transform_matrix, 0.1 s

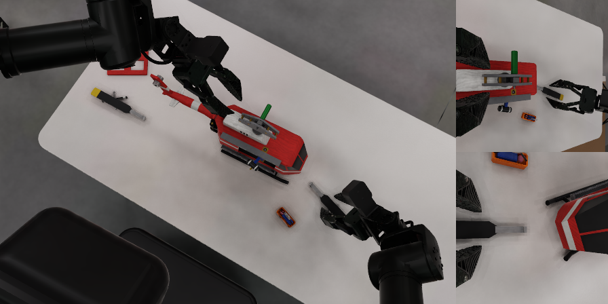R 454 -271 16, 16 50 -85, 95 -32 -1, 45. L 495 47 238, 1 -67 -74, -100 -2 0, 33. Camera 168 -121 1179, 23 13 -97, 49 -87 0
right matrix: 0.277 0.947 0.164 0.454 0.803 -0.322 0.501 -0.271 0.527 -0.007 -0.850 0.016; gripper: 0.045
left matrix: 0.014 -1.000 0.015 0.495 -0.743 -0.021 -0.669 0.047 0.669 -0.002 -0.743 0.238; gripper: 0.033

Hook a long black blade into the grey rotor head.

right matrix: 0.275 0.947 0.167 0.455 0.803 -0.322 0.502 -0.269 0.529 -0.004 -0.849 0.013; gripper: 0.046
left matrix: 0.014 -1.000 0.014 0.494 -0.743 -0.020 -0.669 0.047 0.669 -0.001 -0.743 0.238
